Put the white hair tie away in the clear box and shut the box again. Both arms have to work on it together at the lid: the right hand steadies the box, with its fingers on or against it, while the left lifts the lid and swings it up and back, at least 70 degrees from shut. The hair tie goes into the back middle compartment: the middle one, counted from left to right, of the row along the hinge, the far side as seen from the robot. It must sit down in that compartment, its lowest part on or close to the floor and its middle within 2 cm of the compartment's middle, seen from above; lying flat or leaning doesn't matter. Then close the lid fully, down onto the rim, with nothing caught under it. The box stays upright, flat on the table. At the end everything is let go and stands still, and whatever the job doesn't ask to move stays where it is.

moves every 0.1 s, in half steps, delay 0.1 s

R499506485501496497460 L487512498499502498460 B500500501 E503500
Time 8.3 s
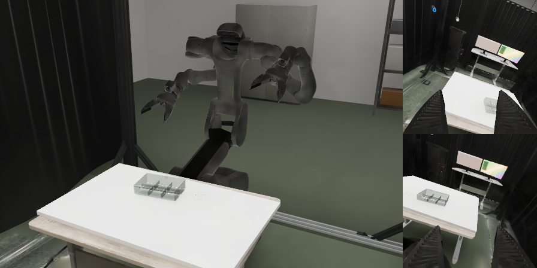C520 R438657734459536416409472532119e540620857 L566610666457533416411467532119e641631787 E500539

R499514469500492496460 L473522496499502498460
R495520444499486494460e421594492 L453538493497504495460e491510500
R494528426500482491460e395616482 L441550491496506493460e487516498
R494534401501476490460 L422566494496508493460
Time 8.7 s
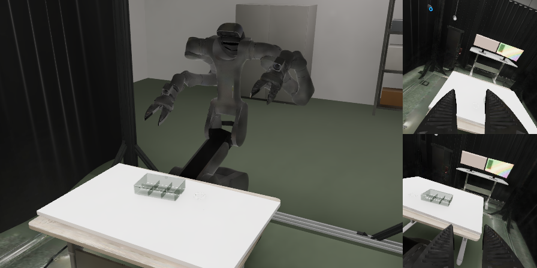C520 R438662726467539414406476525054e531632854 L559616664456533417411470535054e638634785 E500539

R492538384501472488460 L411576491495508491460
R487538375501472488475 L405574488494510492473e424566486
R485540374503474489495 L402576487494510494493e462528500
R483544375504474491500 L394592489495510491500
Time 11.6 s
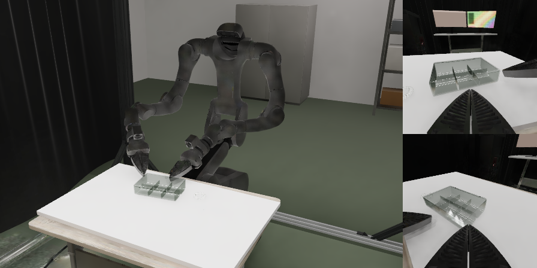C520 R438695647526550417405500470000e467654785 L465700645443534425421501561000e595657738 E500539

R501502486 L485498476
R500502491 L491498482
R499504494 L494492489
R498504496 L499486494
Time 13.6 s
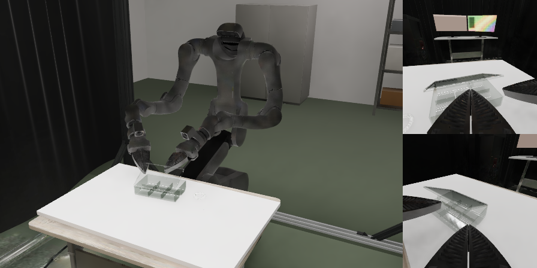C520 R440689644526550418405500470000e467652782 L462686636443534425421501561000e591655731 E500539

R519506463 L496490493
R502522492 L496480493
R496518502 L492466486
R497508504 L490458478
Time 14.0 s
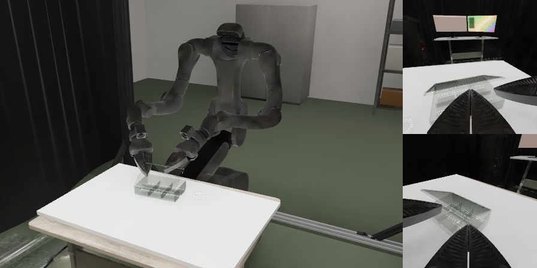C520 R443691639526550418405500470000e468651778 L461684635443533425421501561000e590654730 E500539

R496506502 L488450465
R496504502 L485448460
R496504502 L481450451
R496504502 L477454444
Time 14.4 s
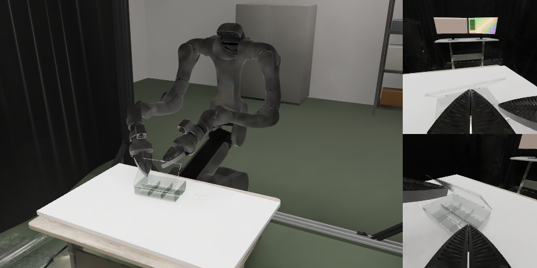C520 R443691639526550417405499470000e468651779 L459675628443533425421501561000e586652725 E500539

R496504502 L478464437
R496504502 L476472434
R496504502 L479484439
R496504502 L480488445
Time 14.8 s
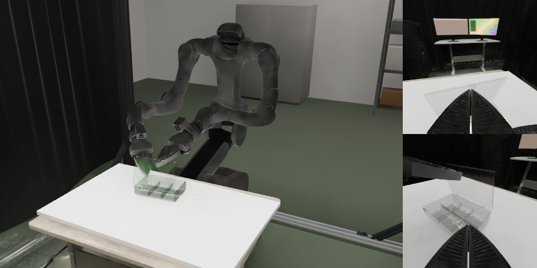C520 R443691639526550417405500470000e468651779 L455669616443534425421502561000e580648717 E500539

R496504502 L484494457
R496504502 L487496466
R496504502 L493496483
R498504501 L497496495
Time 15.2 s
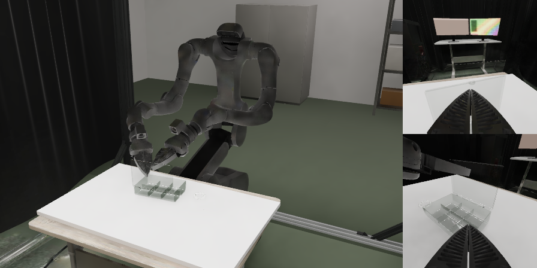C520 R443691639526550417405500470000e468651779 L452669608443534425421501561000e577644712 E500539

R498504501
R496504502
R496504502
R496504502
R496504502
R496504502
R491484505499504498500 L520498516500500500540
R486466508499508498500 L542494536500500500540
R480436506500514500500 L568512547504502498540
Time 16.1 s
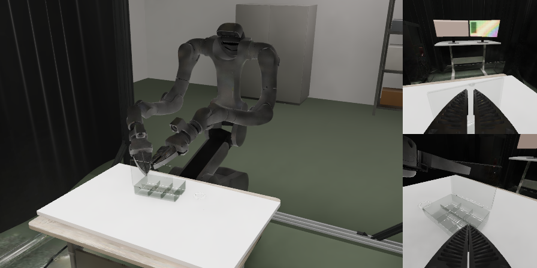C520 R442689640525550417404500471000e469651779 L454666610442532425421501561023e579645713 E500539

R476414502500518500500 L581526550507506496532
R481406478498520501500 L591548538510512493522
R488410456498520501500 L593564525510518490509
R501410438497516499500 L599574515511520487500
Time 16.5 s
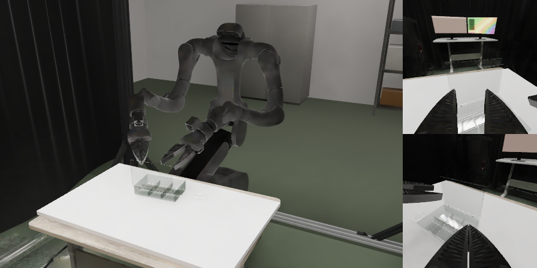C520 R437675638513551415401500484000e471650776 L469670617439536430425500566064e595647718 E500539

R501412429497516499500 L599576511510520485500
R501416427497514499500 L598576509510520485500
R502418424499514498500 L597574507510520485500
R491438423502510499500 L587564506509516486500
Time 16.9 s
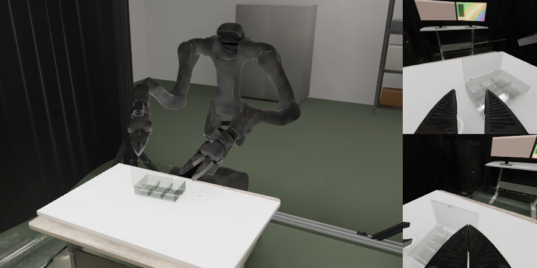C520 R436660625503550414400500496000e475642764 L487684619432546443436501577064e613640718 E500539

R485454422503506501500 L577554504508514489500
R480470438 L552538504505510493500
R484476454501500502500 L538526500504506495500
R491486475 L517514502
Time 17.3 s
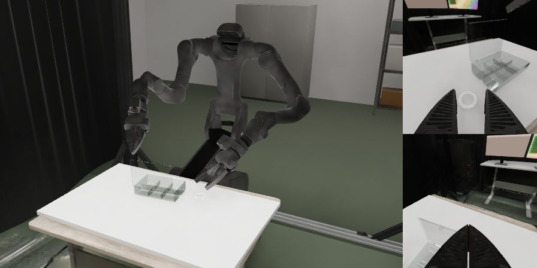C520 R433654613499553415400500501000e474631753 L500693620431553452443501582064e622634717 E500539

R498484488 L509506500
R500488496
R500490496
R500492496
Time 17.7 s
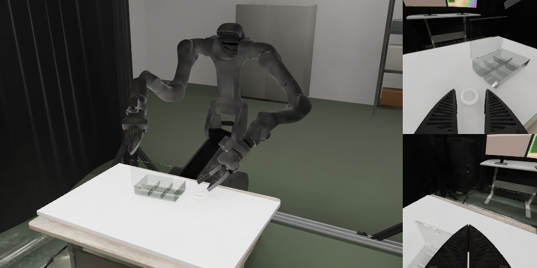C520 R432654611499554416400499501000e474628751 L501694620431554452444501583064e622633716 E500539

R500492496
R501494497
hold
hold
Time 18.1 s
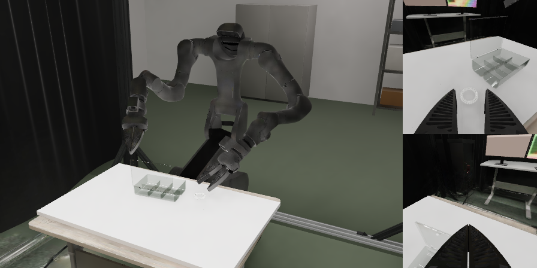C520 R432653610500553415400500500000e473628750 L502694620430554453444501583064e622633716 E500539

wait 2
L494512492
L486522487
L482528480
L481528476
L486522482
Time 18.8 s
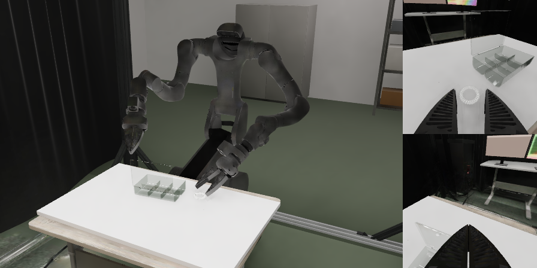C520 R432653610500553415400500500000e473628750 L499699618430554453444500583064e619634715 E500539

L490512490
L494506494
L496502497
hold
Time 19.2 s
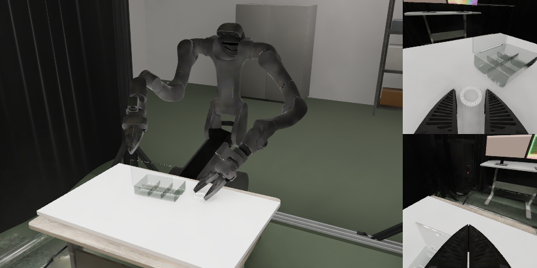C520 R432653610500553415400500500000e473628750 L498702616430554453444500583064e617634714 E500539

hold
hold
L497500499497500499469
L497500499499500498469
L500500500499500498486
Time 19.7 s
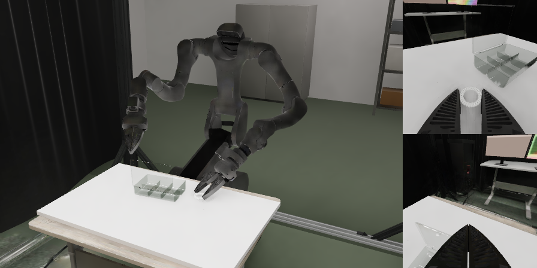C520 R432653610500553415400500500000e473628750 L498702616430554452444501583044e617635714 E500539

L500502500500500500494
L500502500500500500494
L501502502500500500494
L496482502500500500504
L494462501
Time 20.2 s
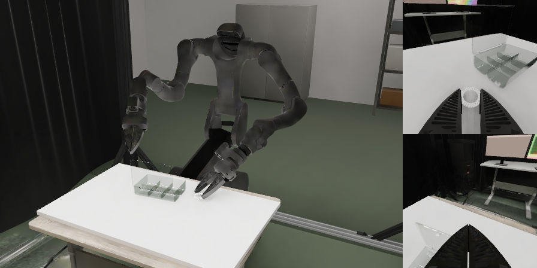C520 R432653610500553415400500500000e473628750 L497701616430554452444501583041e616635713 E500539

L470434498502494499500
L447418499503490496500
L412426504503488496500
L393440503503486496500
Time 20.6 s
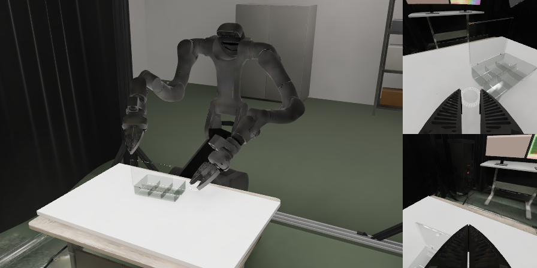C520 R432653610500553415400500500000e473628750 L491691616435557449439502579041e611635711 E500539

L377470512505490497500
L376490510506492499500
L387502506505492497500
L394502505504494498500
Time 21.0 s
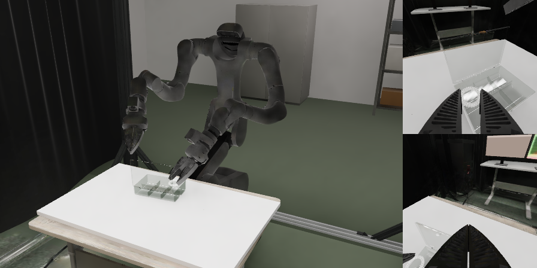C520 R432653610500553415400500500000e473628750 L469688617442561446433502574041e590638706 E500539

L420498504502496499500
L446494502503496501500
L474494498e481488490
L490496498e497490490
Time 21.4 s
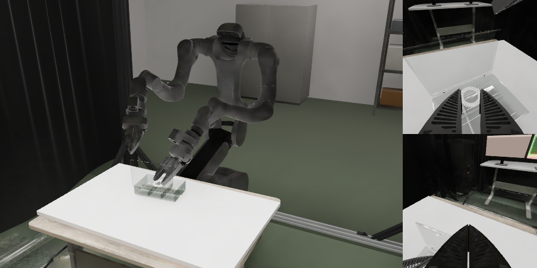C520 R432653610500553415400500500000e473628750 L456689619444563446431501572041e576637704 E500539

L502496495
hold
hold
hold
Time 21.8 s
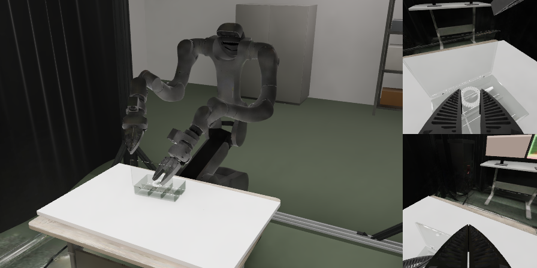C520 R432653610500553415400500500000e473628750 L456688618444563445431502572041e576636703 E500539

hold
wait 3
L495510496503500496500
L494518492507500492500
L490522494509500491500
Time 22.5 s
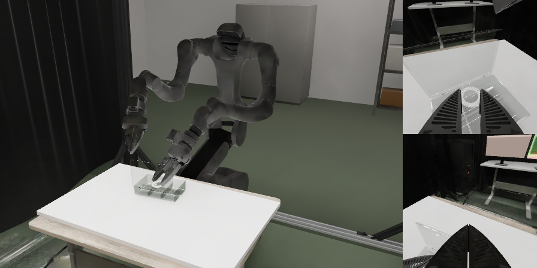C520 R432653610500553415400500500000e473628750 L455690617446564446430502572041e575635702 E500539

L489522497508502494500
L493522499505502497500
L499518498
L497510499
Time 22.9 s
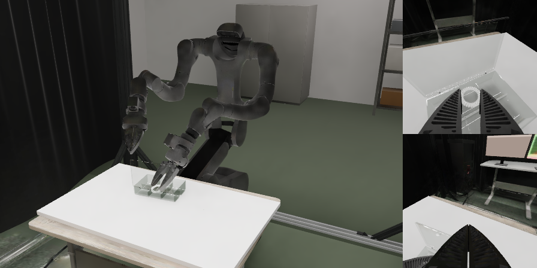C520 R432653610500553415400500500000e473628750 L454694617448569449431501572041e570631699 E500539

L500506500
hold
hold
hold
L500500500499500498516
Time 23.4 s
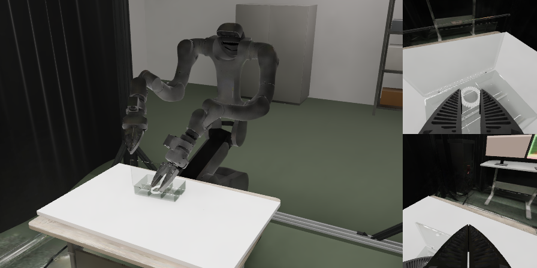C520 R432653610500553415400500500000e473628750 L454695616448569449431501572041e570631699 E500539

L498500501499500498516
L500500500501500497511
hold
hold
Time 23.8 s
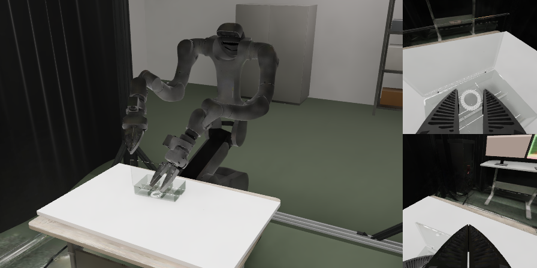C520 R432653610500553415400500500000e473627750 L454695617448569450431501572055e570631699 E500539

hold
hold
R505510484502500499500 L507486505496502505500
R507518467506500499500 L515470510491504509500
R513526452509500500500 L542458518489508513500
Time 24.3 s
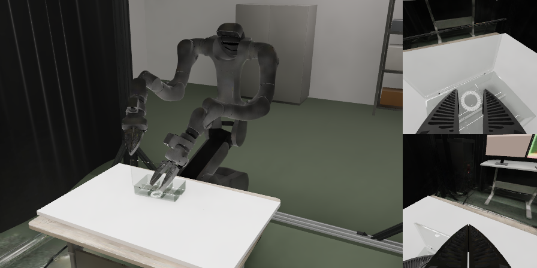C520 R433654608500554416400500500000e473625749 L454692617447567448432502573055e573632700 E500539

R514526445510500502500 L559450525489512517500
R516532462507498501500 L596468519490512515500
R515534481 L621488514490512512500
R514528513e500534516 L632500513491512509500
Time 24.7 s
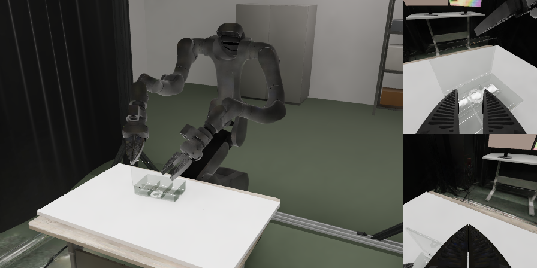C520 R435660601500558419400500500000e473615743 L465683620437557448437501577055e591637704 E500539

R519514535e504560532 L630504514493512508500
R510516553 L611506513494512506500e615462541
R515518558 L593506513496510505500e591460535
R517522561 L565504511497506504500
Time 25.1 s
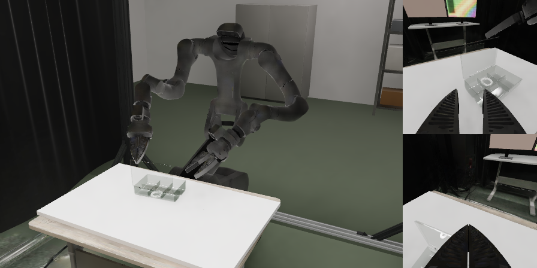C520 R439660606501557418400500499000e474624748 L491680621428548450444501583055e619633714 E500539

R517526566 L542506511
R519536569 L516504509
R520544571 L503500505
R520550567 L497498506
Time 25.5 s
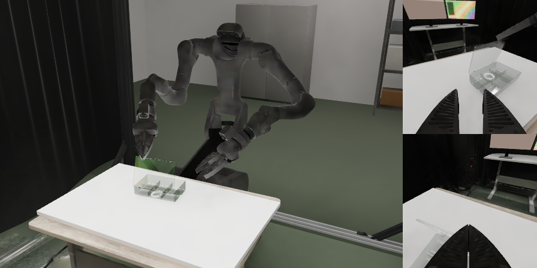C520 R443663617501557418400500499000e477635757 L499681621427547451445502583055e627629717 E500539

R519554565 L496498505
R519562560 L497500504
R519566556 L497500504
R516568546
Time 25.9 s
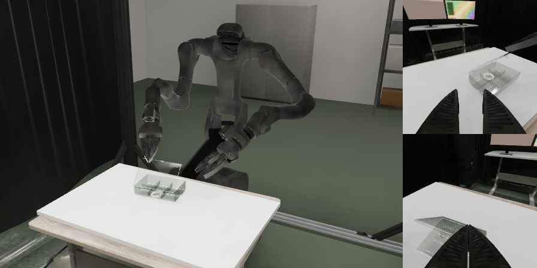C520 R447671629501558418400500500000e481645767 L499681622427547451445502584055e627629717 E500539

R511566537
R507560530
R503554523
R501544518
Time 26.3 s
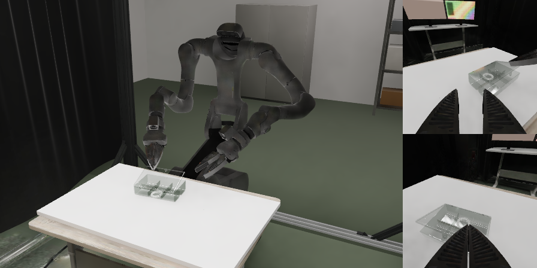C520 R449682635501558419400500499000e484650775 L499681622427547451445501584055e627629717 E500539

R502538512
R501534511
R500530509
R501520506
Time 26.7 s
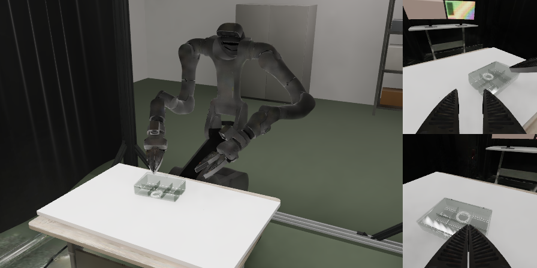C520 R450687637500558419400500499000e486652778 L499681622426547451445501584055e627629717 E500539

R500510504
R499506503
R499506503
R499506503
R501506502
R501506502
R499506503
R498488505500502500540
R500470509500502500540
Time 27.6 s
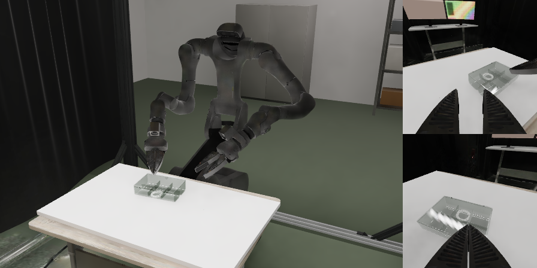C520 R450689637500558419400500500006e486652779 L499681622426547451445501584055e627629717 E500539

R489448531497500499540
R482436551496498500525
R468448567494500501516
R466462573494502501506
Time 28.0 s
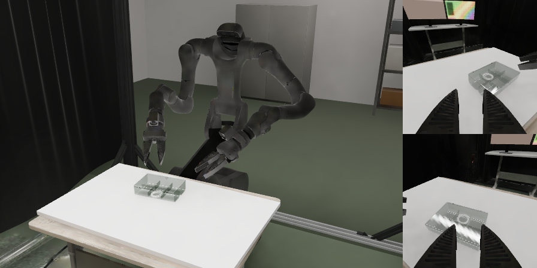C520 R448677644501555417400500499057e484654782 L499681622426547451445501584055e627629717 E500539

R478482557
R489492538497500499500
R495498521e510504510
R500502509e512500501
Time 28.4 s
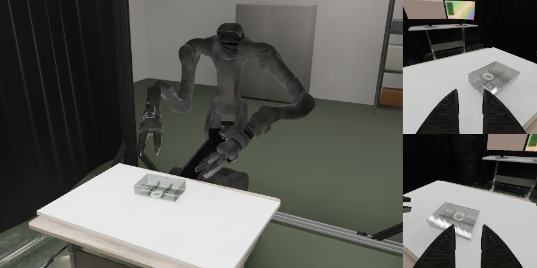C520 R443673654500553415400500500059e482657789 L499681622426547451445501584055e627629717 E500539

hold
hold
hold
hold
hold
